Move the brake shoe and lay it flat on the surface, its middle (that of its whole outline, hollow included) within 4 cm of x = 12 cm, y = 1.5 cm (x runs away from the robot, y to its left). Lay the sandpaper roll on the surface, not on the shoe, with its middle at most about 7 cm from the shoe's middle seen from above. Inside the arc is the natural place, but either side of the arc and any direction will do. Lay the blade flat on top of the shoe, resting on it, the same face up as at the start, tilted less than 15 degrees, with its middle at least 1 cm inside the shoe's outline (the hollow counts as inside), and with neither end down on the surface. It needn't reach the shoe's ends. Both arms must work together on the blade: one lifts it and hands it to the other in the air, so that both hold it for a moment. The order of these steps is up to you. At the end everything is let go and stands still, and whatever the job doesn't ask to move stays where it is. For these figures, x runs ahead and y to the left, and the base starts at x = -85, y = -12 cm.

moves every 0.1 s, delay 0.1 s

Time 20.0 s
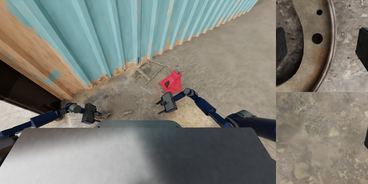C558 R545710335447585493488501599086e609619277 L408728319533594502509499400066e357614261 E500558

L501508500500500500460
L500502501500500500460
L500500500500500500460
L500500500500500500463
L500500500500500501463
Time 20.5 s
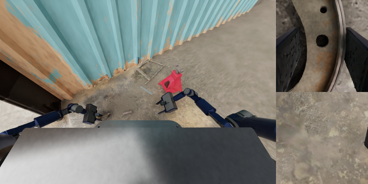C558 R545710335447585493488501599086e609619277 L408730319533594502509499400038e359615262 E500558

L500501500500500500463
hold
hold
R489500494 L500491500
R477500487500499499500 L500481500
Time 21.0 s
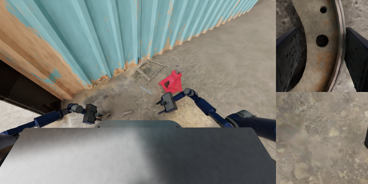C558 R544710335447585494488500599086e608619277 L408729319533594502509499400038e359615262 E500558

R472500483 L505474503500495500490
R470500482 L510469506500489501490
R471500482500499499500 L517482511500481501490
R470500481 L524495515500475500490
R471500482501499499500 L525501515500474500490
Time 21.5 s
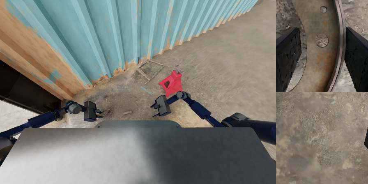C558 R529710326449586493487501599086e605622273 L413718323530595509533499406038e357615258 E500558

R470500482 L527502514501474500490
R472500483500498499500 L523502512501478500490
R474500484 L518502508500483500490
R484499491 L510501505500492500490
R496500498 L503500501
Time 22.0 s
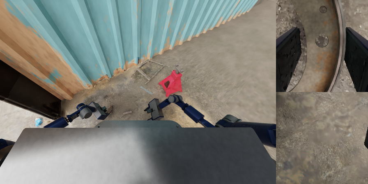C558 R513710317450586492484501599086e599624271 L426719328524595521568499426038e370625252 E500558

hold
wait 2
B504504502
B506508504
B508513506
B509515506
